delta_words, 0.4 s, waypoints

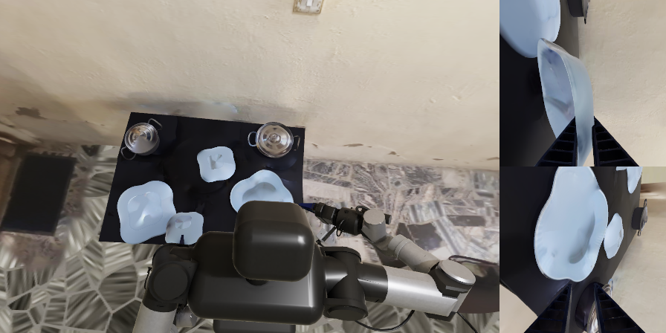R 205 1106 196, -77 56 30, -52 -83 20, 26. L -276 1135 75, -9 13 99, 3 -99 13, 16. Camera 1234, -1 95 31, 100 1 0

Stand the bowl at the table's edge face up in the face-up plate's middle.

R right 0 open 1 L left 3 up 15 away 10 tipaway 1 cw 1 tipleft 2 close 16
